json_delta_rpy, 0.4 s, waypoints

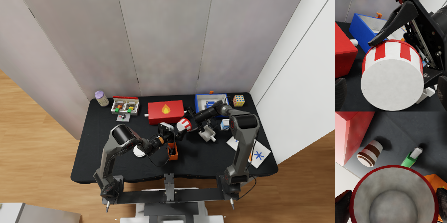R 320 -107 114, -7 77 -63, -73 -47 -50, 88. L 289 -61 127, 62 -76 -21, -61 -63 49, 98. Camera -199 -4 1042, 55 1 -83, -3 -100 -3

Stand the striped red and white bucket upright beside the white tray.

{"right": {"position": {"x": 0.4, "y": 0.5, "z": 1.6}, "rotation": {"roll": -2.1, "pitch": -2.7, "yaw": 0.5}, "grip": 0.47}, "left": {"position": {"x": -48.9, "y": 41.4, "z": 0.0}, "rotation": {"roll": 6.6, "pitch": -2.6, "yaw": -4.1}, "grip": 1.00}}
